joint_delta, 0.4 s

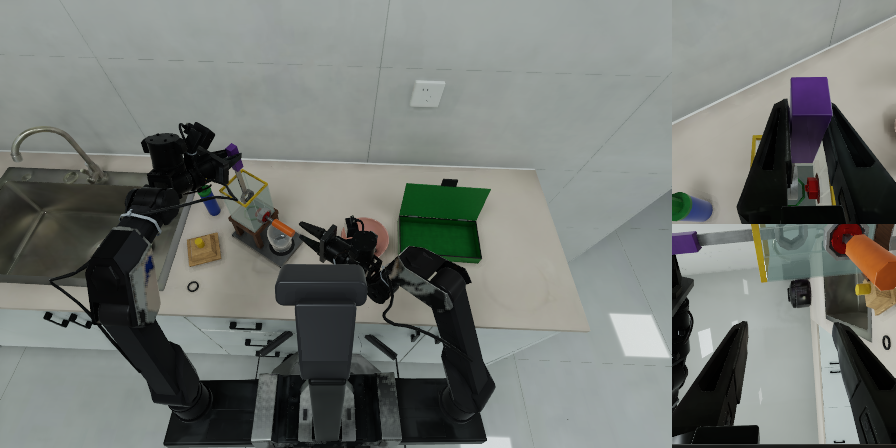R joints 46 120 -49 -75 11 87, 356 62 208, 55 84 -1, -9 4 -100, 48. L joints -5 96 -93 10 -28 11, 472 225 370, 78 -52 -34, -55 -83 0, 18. Camera -95 -14 981, 52 -1 -85, 0 -100 1

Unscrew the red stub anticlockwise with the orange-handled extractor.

R485595468456509463501 L498489619398501498482
